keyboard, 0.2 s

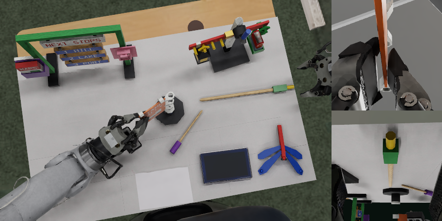R 386 1130 275, -47 88 -7, 15 0 -99, 76. L -55 983 155, 79 -27 56, -58 -2 81, 3. Camera 1186, 0 99 17, 100 0 0

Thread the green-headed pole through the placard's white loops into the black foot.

R> a1 f1 s1 x3 L> x3
